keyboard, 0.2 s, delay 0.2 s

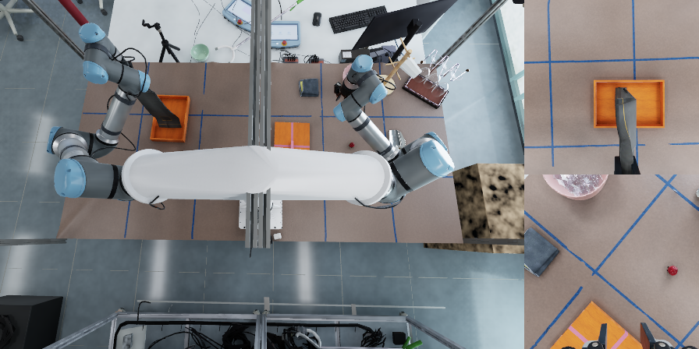R 398 1235 684, -1 100 0, 63 0 -78, 39. L -609 1070 690, -1 100 0, 5 0 100, 12. Camera 1576, -1 97 23, 100 1 0

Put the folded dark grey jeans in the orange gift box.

L> f7 w1 x12
